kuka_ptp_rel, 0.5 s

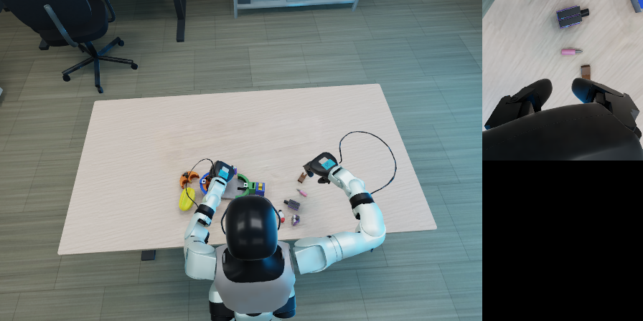R joints -41 -86 37 10 -15 -26 4, 301 -248 175, 0 0 -100, 70 72 0, 23, tips -11 67 126, -10 97 124, -47 42 56. L joints -45 20 -28 29 89 4 -9, 383 113 43, 23 28 -93, 78 -63 0, 0, tips 8 76 123, 7 82 124, 46 40 54. Camera -112 27 1105, 47 -1 -88, -5 -100 -2

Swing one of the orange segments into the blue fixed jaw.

R: GRIP(26.5)
L: PTP_REL {A1 -2.32, A2 -2.49, A3 1.17, A4 5.07, A5 0.69, A6 3.76, A7 -0.12}
